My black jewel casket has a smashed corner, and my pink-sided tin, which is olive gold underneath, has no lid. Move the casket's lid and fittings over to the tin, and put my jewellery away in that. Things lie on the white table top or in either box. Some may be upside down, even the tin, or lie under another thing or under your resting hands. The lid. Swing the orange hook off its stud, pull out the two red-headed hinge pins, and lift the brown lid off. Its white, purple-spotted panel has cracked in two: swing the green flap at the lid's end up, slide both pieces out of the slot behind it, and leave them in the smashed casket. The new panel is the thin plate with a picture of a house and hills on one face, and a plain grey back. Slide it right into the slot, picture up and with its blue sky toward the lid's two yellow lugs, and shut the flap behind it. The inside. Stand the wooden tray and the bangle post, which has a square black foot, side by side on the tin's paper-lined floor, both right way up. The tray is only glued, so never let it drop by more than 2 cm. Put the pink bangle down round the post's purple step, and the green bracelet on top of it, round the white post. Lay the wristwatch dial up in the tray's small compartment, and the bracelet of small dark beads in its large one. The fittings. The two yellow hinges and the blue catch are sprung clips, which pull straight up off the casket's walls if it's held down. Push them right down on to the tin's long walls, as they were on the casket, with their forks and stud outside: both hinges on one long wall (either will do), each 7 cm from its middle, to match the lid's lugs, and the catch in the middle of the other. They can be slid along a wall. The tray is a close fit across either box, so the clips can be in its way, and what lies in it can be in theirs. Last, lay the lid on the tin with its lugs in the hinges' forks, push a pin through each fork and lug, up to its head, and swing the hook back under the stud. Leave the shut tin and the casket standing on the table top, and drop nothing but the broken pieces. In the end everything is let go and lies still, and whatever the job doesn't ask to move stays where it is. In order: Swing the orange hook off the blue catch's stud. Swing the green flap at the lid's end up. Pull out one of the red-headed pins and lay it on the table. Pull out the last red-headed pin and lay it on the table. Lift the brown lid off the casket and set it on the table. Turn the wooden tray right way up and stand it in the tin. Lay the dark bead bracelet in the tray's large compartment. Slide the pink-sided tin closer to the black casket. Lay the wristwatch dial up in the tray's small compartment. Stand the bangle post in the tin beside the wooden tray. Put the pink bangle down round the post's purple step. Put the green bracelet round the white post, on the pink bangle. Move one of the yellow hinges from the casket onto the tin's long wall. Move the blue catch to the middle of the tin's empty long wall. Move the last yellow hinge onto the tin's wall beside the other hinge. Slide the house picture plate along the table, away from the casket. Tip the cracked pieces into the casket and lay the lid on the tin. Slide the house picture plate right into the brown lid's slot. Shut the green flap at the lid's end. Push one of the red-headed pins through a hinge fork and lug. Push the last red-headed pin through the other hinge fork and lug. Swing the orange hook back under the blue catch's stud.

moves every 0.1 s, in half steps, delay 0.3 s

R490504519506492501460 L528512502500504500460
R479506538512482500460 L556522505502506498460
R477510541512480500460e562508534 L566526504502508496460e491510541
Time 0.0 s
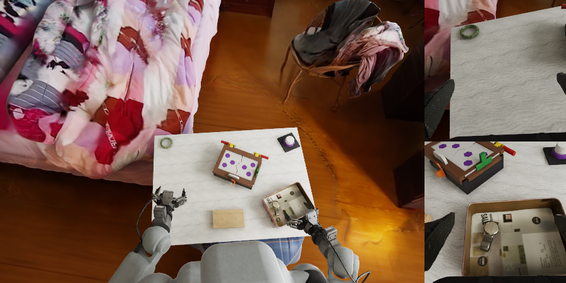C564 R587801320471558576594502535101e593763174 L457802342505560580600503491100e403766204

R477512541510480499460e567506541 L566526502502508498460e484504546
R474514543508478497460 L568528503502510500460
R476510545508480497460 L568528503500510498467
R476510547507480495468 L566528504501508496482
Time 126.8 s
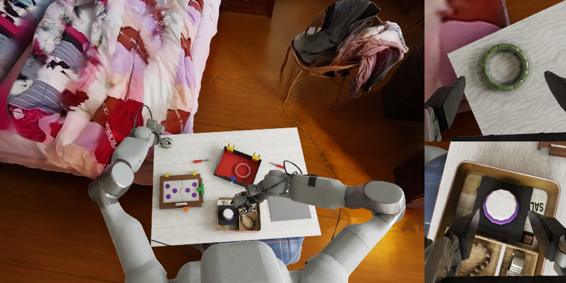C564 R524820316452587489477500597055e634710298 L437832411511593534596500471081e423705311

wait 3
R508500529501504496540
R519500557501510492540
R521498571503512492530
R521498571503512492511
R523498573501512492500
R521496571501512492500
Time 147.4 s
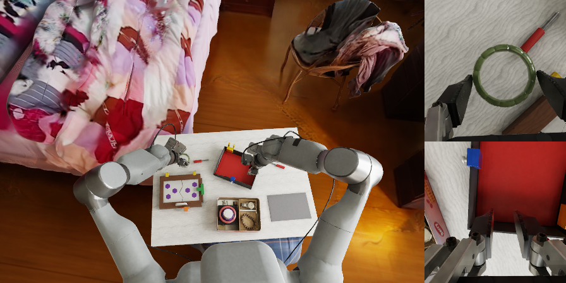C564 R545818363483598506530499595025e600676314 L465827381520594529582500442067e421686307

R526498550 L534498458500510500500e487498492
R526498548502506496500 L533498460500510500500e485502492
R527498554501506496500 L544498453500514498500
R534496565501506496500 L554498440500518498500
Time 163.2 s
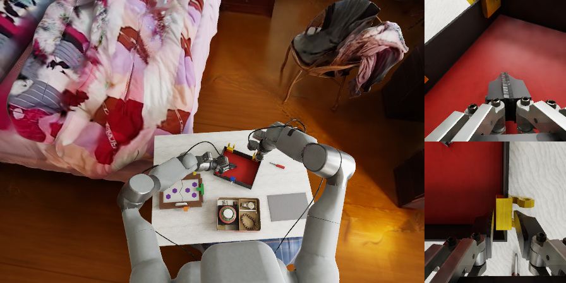C564 R557831385489599507538498592020e590690323 L534841378578561516519501402000e433736313

R498500500500500500484 L486526486495500505500
L488526486495500505500
R498500500 L488526486497500506500
R498500500 L486526486497500506500
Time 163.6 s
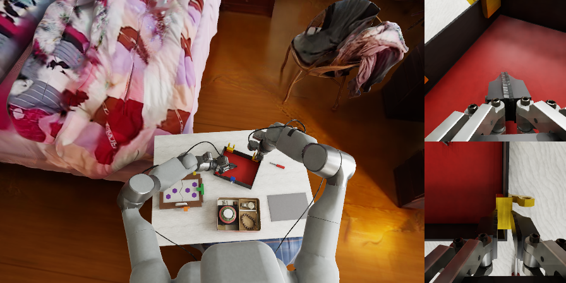C564 R557831385489599508538497592017e590690323 L534841378578561516519501402000e433736313

R498500500 L488526486497500506500
L488526486495500505500
R500500500 L488526486495500505500
R500500500 L486526486495500505500
L486526486497500506500
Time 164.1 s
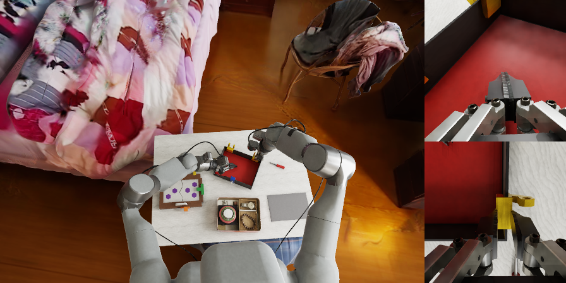C564 R557831385489599508538497592017e590690323 L534841378578561516519501402000e433736313

L488526486497500506500
L488526486495500505500
L488526486495502505500
L486528486497500506500
L486526486497500506500
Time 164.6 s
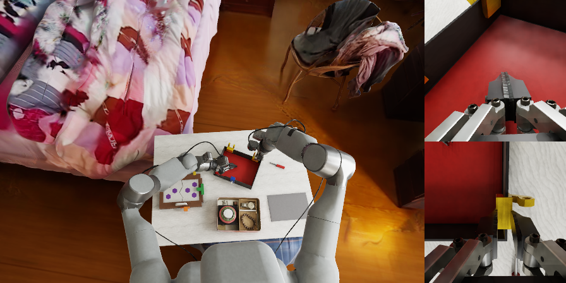C564 R557831385489599508538497592017e590690323 L534841378578561516519501402000e433736313

R498500500 L488526486495500505500
R498500500 L488526486495500505500
R500490500 L486528486497500506500
R500480500 L486526486497500506500
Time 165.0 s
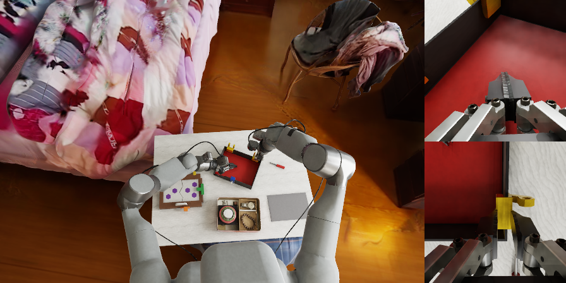C564 R557831385489599508538497592017e590690323 L534841378578561516519501402000e433736313

R500470502 L486526486495500505500
R498466502 L486526486495500505500
R496454503 L486526486497500506500
R498444504 L486528486497500506500
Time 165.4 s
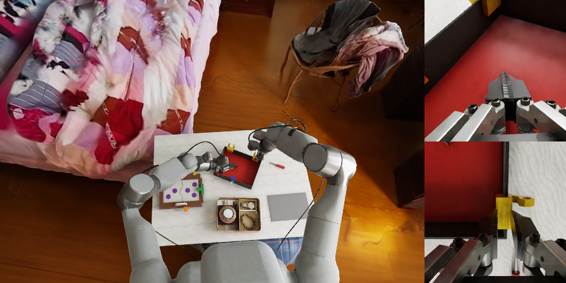C564 R557830384489599507538497592017e591689322 L534841378578561516519501402000e433736313

R500462502 L486526486495500505500
R502484502 L486526486495500505500
R502496498 L486526486497500506500
R502496500 L486526486497500506500
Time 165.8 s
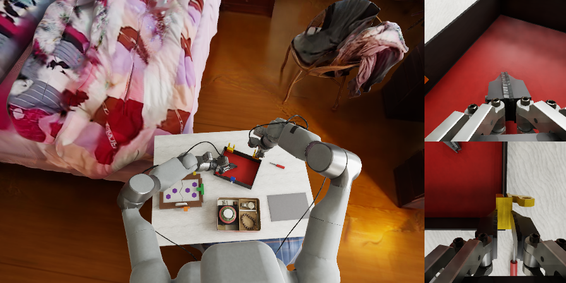C564 R557822385489599507538497592017e591684321 L534841378578561516519501402000e433736313

R502496502 L486526486495500505500
R502496502 L486526486495500505500
R502496502 L486526486495500505500
R502496502 L486526486497500506500
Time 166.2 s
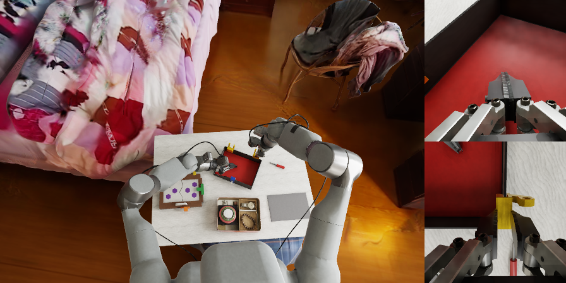C564 R557821384489599507538498592017e591683320 L534841378578561516519501402000e433736313

R502496502 L486526486497500506500
R502496502 L486526486495500505500
R502496502 L486526486495500505500
R502496502 L486526486495500505500
L486526486497500506500
L486526486497500506500
L486526486495500505500
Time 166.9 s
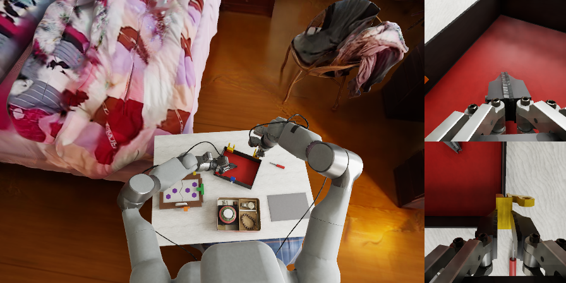C564 R557821385489599507538497592017e591683320 L534841378578561516519501402000e433736313

L486526486495500505500
L486528486495500505500
R496492471500494500490 L486526486497500506500
R491486440500488500490 L486526486497500506500
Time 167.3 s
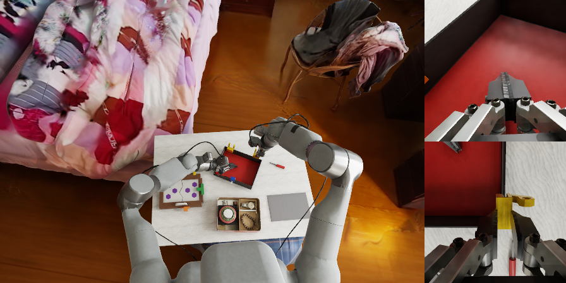C564 R557821385489599508538497592017e592682320 L534841378578561516519501402000e433736313

R490490450500490500490 L486526486497500506500
R491500446498490502490 L486526486495502505500
R490502436498488502490 L486526486495502505500
R490504424498486500490 L486526486497500506500
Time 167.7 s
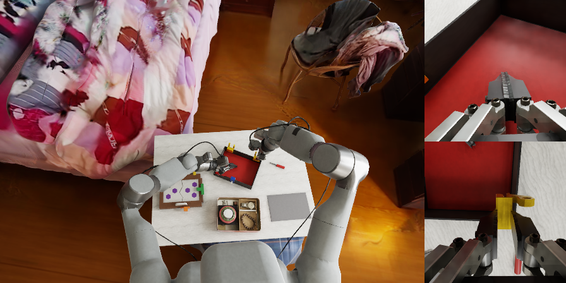C564 R556819379489599507534497594017e593678318 L534841378578561516519501402000e433736313

R486502424498484500490 L486526486497500506500
R488502422498484502490e533488480 L486526486495500505500
R488504424498486502490e537492480 L486526486495500505500
R484504421498486502490 L486528486497500506500
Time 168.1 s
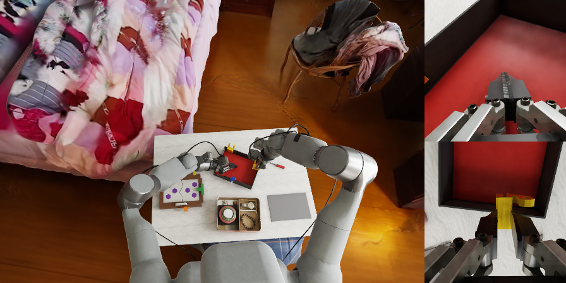C564 R555819367488599506526498597017e596674315 L534841378578561516519501402000e433736313

R484502421498484502490 L486526486497500506500
R487500428498486502490 L486526486495500505500
R492502453500492500490 L486526486495500505500
R493500463500494500490e515500492 L486526486495500505500
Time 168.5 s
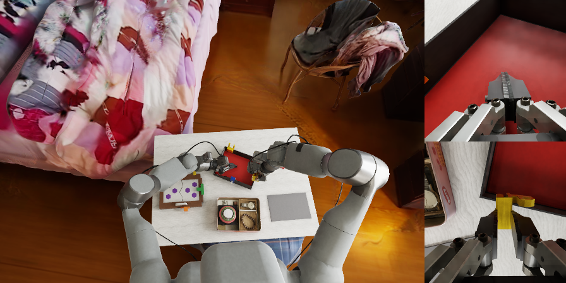C564 R553819352487599504515498599017e601672311 L534841378578561516519501402000e433736313

R495500463500492500490e517502492 L486526486497500506500
R491500463498492502490 L486526486497500506500
R492500469 L486526486495500505500
R493502477500496502490 L486528486495500505500
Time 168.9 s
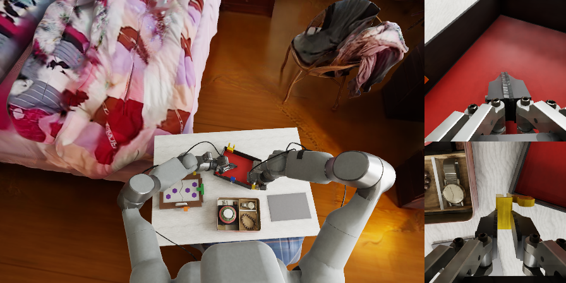C564 R553820342487599502509499600017e603670309 L534841378578561516519501402000e433736313

R494502481 L486526486495500505500
R496500483500496500490 L486526486497500506500
R498500486 L486526486497500506500
R498500488 L486526486497500506500
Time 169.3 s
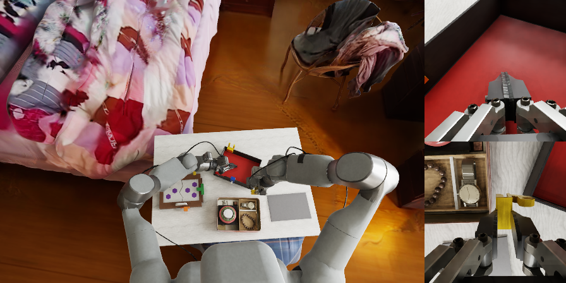C564 R552820337487599501506499600017e605670308 L534841378578561516519501402000e433736313

R498502486500498500490 L486526486495500505500
R498500488 L486526486495500505500
R497500492 L486528486495500505500
L486528486497500506500
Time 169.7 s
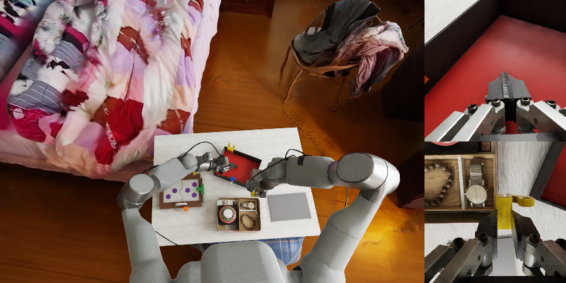C564 R551820334487599501504499600017e605669308 L534841378578561516519501402000e433736313

L486526486497500506500
L486526486495500505500
L486526486495500507500
L486528486495500507500
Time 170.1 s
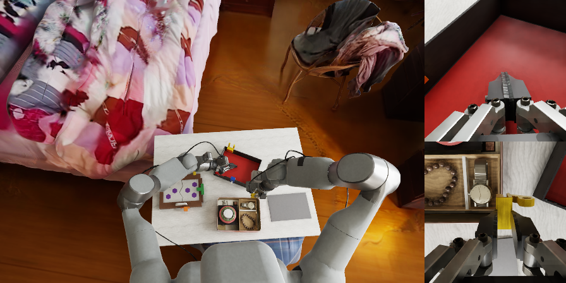C564 R551820333487599501503499600017e605669308 L534841378578561516519501402000e433736313

L486526486497500506500
L486526486497500506500
L486526486497502506500
L486526486495502505500
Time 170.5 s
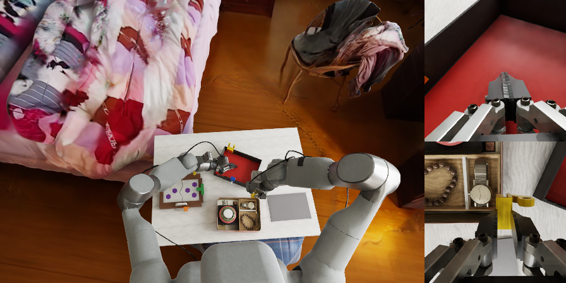C564 R551820333487599501503499600017e605669308 L534841378578561516519501402000e433736313

L486528486495500505500
L486526486497500506500
L486526486497500506500
L486526486497500506500
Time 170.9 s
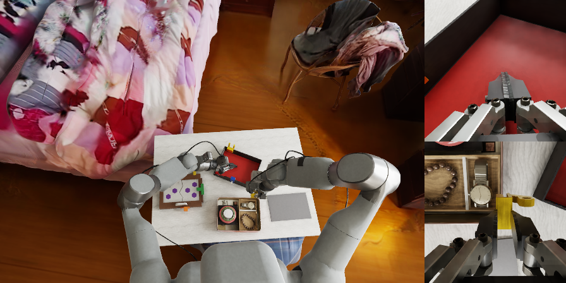C564 R551820333487599501503499600017e605669308 L534841378578561515518501402000e433736313

L486526486495500505500
L486526486495500505500
L486526486497500506500
R496508499500496500505 L486526486497500506500
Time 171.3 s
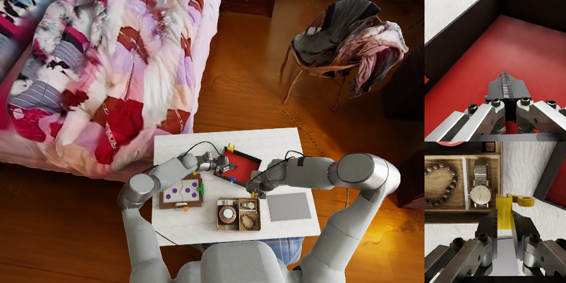C564 R551820333487599501503499600017e605669308 L534841378578561516519501402000e433736313

R494516499 L486526486497500506500
R496524501 L486526486495500505500
R498526502 L486526486495500505500
R500516502 L486526486495500505500
R500508498 L486526486497500506500
R500506498 L486528486497500506500
